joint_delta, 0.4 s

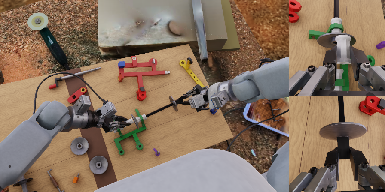R joints 22 30 -123 94 18 19 9, 358 -242 174, 31 58 -75, 90 8 44, 17. L joints 18 -48 52 -84 -41 20 46, 342 -13 203, -18 -73 -66, -94 -7 33, 19. Camera 101 9 1213, 30 -11 -95, -35 -94 0

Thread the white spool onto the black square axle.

R500499500502500496501483 L500496503508504502498481
